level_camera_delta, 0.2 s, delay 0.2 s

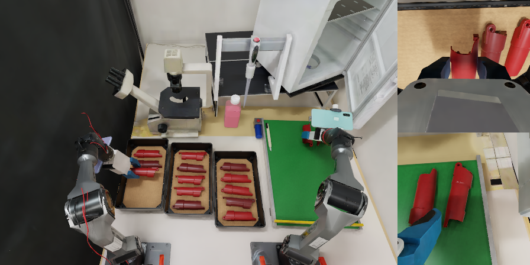R 487 912 577, 17 78 60, 98 -6 -19, 48. L -282 937 431, 24 96 15, 0 -15 99, 33. Camera 1007, -2 83 56, 100 2 0

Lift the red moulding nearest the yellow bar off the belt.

R502531514500500501501 L501540505486500500493
